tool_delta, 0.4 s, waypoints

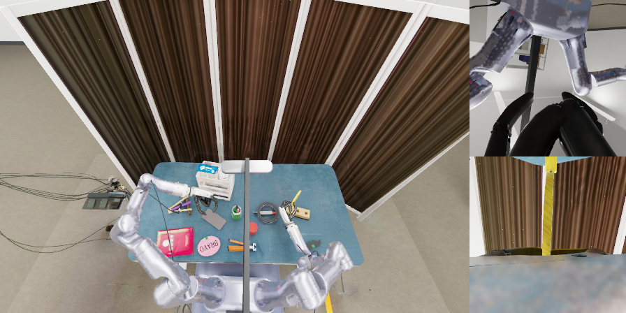R 337 1066 503, 66 9 74, -75 4 66, 6, tips -11 100 104, -30 104 136, -31 74 86, -43 74 67, -58 71 57. L -116 882 361, 43 18 -89, 87 17 46, 31, tips 20 95 118, 44 117 142, 34 77 77, 47 83 63, 62 81 51. Camera 1289, 0 79 62, 100 0 0

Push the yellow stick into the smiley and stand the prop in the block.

R500497512501504499494t500500500i500500500 L500500500500500500505t500500499i500500500
